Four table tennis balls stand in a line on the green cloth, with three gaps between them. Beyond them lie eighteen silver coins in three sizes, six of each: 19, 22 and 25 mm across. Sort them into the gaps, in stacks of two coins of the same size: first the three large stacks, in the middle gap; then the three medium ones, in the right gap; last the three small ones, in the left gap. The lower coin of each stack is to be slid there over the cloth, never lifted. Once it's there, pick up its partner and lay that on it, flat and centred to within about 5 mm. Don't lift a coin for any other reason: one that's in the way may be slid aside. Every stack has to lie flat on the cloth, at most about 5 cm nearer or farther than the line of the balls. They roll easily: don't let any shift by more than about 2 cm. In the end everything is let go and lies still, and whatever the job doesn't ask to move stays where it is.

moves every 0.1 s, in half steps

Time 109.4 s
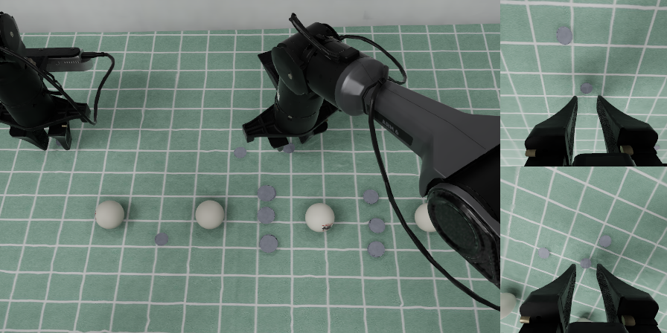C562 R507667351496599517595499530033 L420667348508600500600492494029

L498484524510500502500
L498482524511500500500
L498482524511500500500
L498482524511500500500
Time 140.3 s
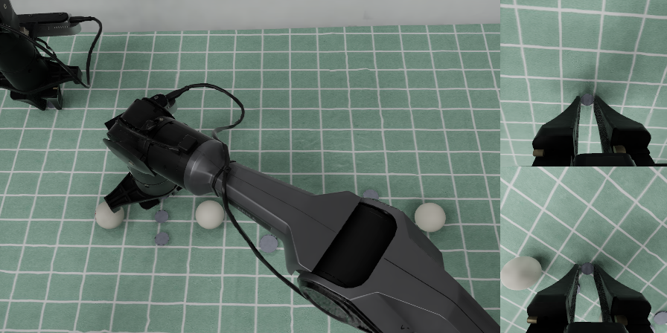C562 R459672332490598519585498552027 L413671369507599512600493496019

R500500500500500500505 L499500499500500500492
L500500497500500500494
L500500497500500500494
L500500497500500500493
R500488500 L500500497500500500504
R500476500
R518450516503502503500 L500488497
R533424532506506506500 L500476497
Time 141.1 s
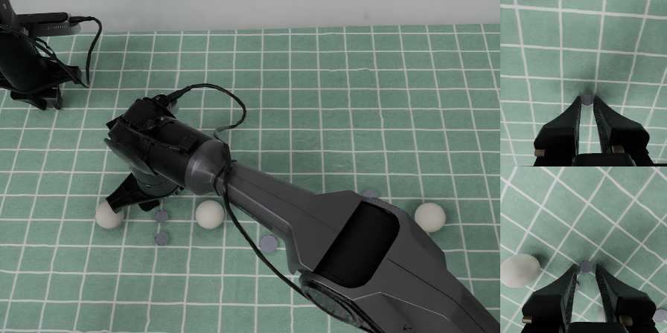C562 R460672332491598519585498552030 L413671369507599512600493496018

R559390552508510511500 L516456485500502500500
R580362568514514517500 L533436471500506500500
R598352569518514519540 L569428442500514500500
R605352562522514520540 L596426421503520500500
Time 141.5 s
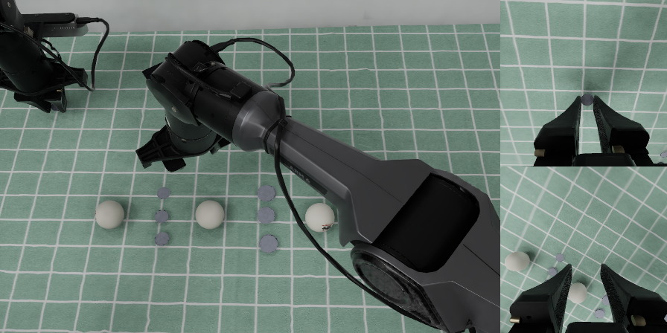C562 R475653341489597523590500544054 L419666362508599510599493492018

R608358551524512522540 L615440406503524500500
R613362541525512520535 L620452403506524500500
R620368529528514520521 L623464403507524499500
R627372519528514520507 L623472403507522499500
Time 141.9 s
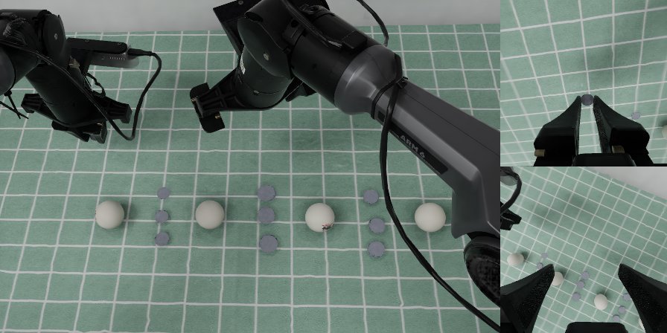C562 R496634346484593534593503536098 L439661345509599507597493477018

R630380505529516519500 L614480408507522499500
R634384495531516517500 L607486412507520499500
R636396477532516516500 L587492429507516499500
R638404467534516515500 L570498443506512500500
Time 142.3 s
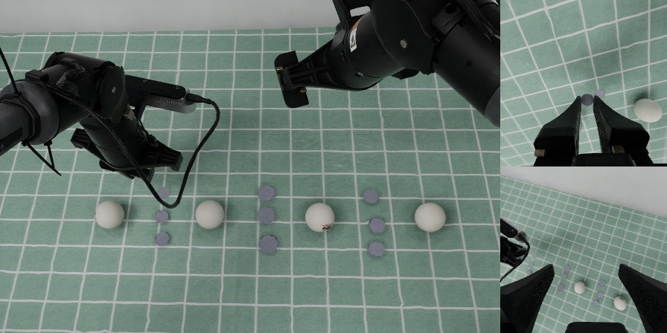C562 R517620344482587545596506527099 L455662331511599507594492466018

R636416451538518513500 L546500467506508500500
R635426441539518512500 L526500483506504500500
R630442427539520509500 L509490497507502499500
R627454418541520508500 L501486501507500499500
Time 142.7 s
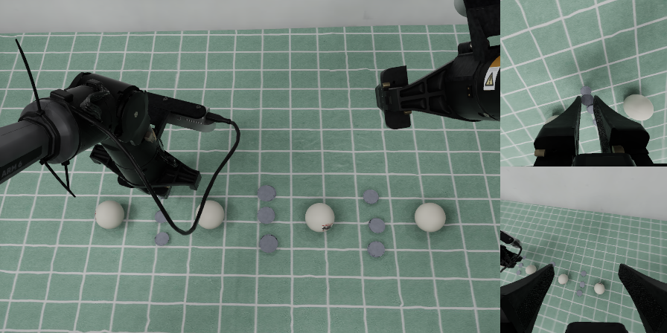C562 R544610331485577562599507515099 L461665326511599507593492463018

R620474408542522503500 L500484503506500500500
R613488401544524502500 L500482503
R599510398545526501500 L500480503
R592526400547526496500 L499480504
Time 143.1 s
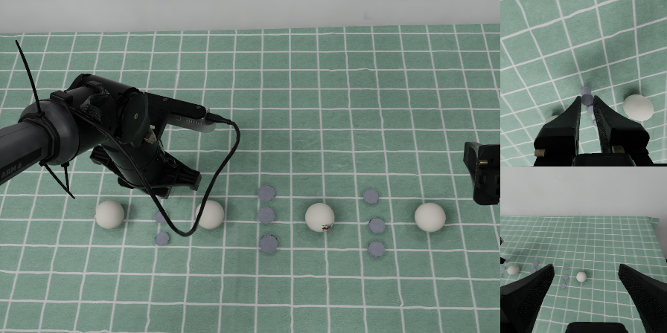C562 R564612313495564577600506501099 L461665326511599508593492464018

R575540413544526494500 L499484504
R561546425543524492500 L499488501503502500490
R546538447538522491500 L500494500
R540534461533518491500 L499496499500500500504
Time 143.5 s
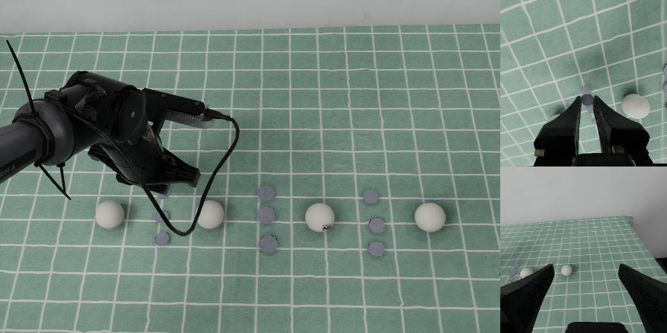C562 R574622299508549587599505488099 L461663327511599509593493463018

R529516478527512490500
R521504488523508492500
R513490496517506495500
R507480502516502496500 L499500499499500501490
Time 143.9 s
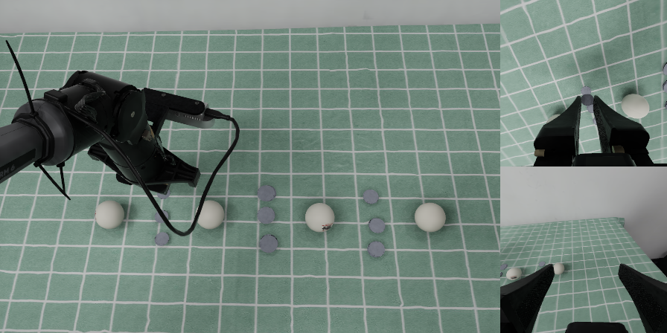C562 R577627296514544589599503483099 L461663327511599510593493463018

R504476504513500496500 L500500500500500500504
R503478506513500496500
R501478504511500497500
R500478506511500497500 L500500500500500500490
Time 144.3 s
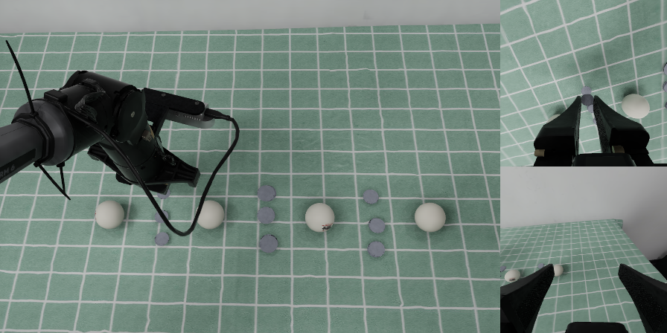C562 R578626296515543589598503482099 L461663327511599510593493463018

R500482503509500497500
R500488503506498497500 L500500500500500500504
R499492501
R499496501
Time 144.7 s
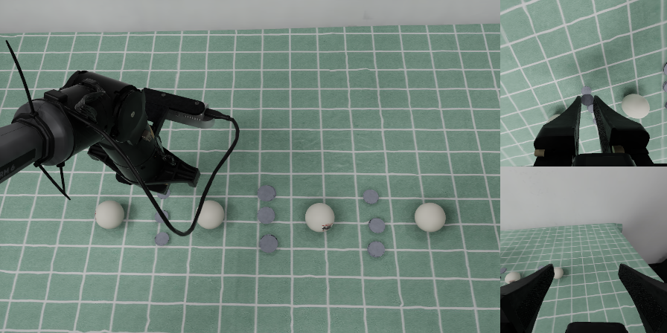C562 R577624296515540591599502483099 L461663327511599510593493463018

L500500500500500500490
hold
L500512500500500500504
L500524500
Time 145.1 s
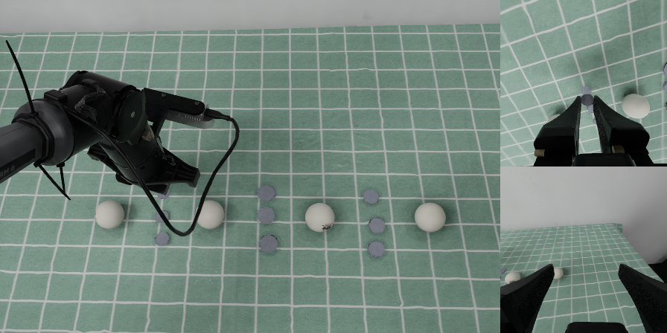C562 R577624296515539591599502483099 L461663327511599510593493463018

L500534500499500501490
L501540501
L501538501500500500504
L501532501
